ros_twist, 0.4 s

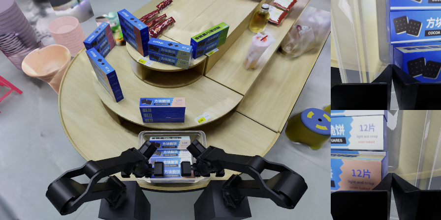R 114 -115 101, 7 14 -99, 2 -99 -14, 0. L 115 121 100, 9 -15 -98, -3 -99 15, 0. Camera -138 16 1009, 55 2 -83, 0 -100 -2

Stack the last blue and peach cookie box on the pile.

right_twist: {linear: {x: 0.003, y: 0.022, z: 0.009}, angular: {x: 0.00, y: 0.00, z: 0.00}}
right_gripper: {position: 0.000}
left_twist: {linear: {x: 0.002, y: -0.024, z: 0.010}, angular: {x: 0.00, y: 0.00, z: 0.00}}
left_gripper: {position: 0.000}
